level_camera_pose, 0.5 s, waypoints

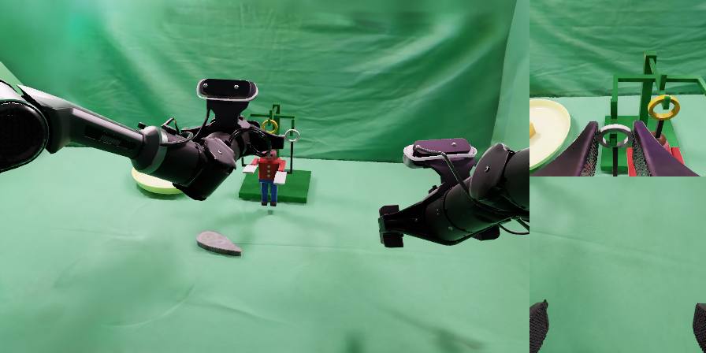R 219 382 559, -8 72 69, 99 0 12, 99. L -41 319 770, 14 21 97, 99 2 -15, 24. Camera 511, 0 47 88, 100 0 0
R555596390492572569599500512099 L490580442514521597599502485024

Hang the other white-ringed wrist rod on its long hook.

R555596390492572569599500512100 L490581444516525596599501483019
